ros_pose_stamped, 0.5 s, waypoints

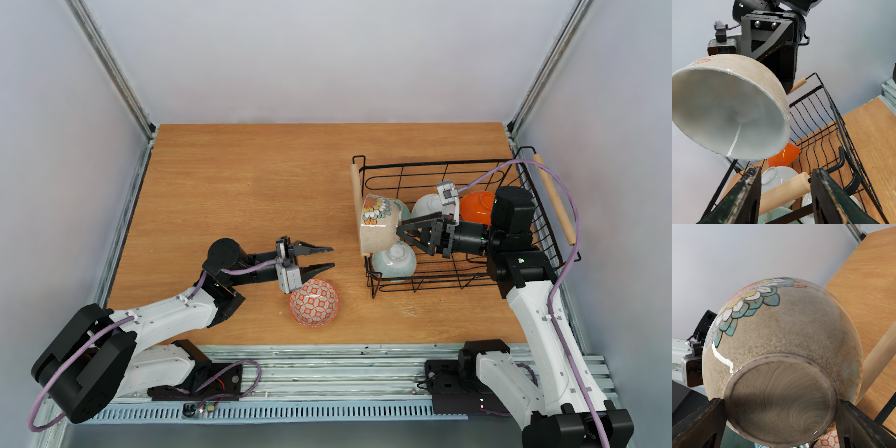R 215 -135 299, 28 94 -17, 62 -31 -72, 56. L 177 10 254, 10 -99 11, -78 -15 -60, 28. Camera -151 2 941, 51 -1 -86, -1 -100 1
right_pose: {position: {x: 0.2154, y: -0.1350, z: 0.2988}, orientation: {x: -0.744, y: -0.174, z: -0.321, w: 0.560}}
right_gripper: {position: 0.0564}
left_pose: {position: {x: 0.1773, y: 0.0102, z: 0.2539}, orientation: {x: 0.325, y: -0.582, z: 0.684, w: 0.297}}
left_gripper: {position: 0.0276}

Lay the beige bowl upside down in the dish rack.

right_pose: {position: {x: 0.2348, y: -0.2228, z: 0.2955}, orientation: {x: -0.776, y: -0.318, z: -0.450, w: 0.307}}
right_gripper: {position: 0.0498}
left_pose: {position: {x: 0.1460, y: 0.0572, z: 0.1619}, orientation: {x: 0.447, y: -0.686, z: 0.559, w: 0.131}}
left_gripper: {position: 0.0283}
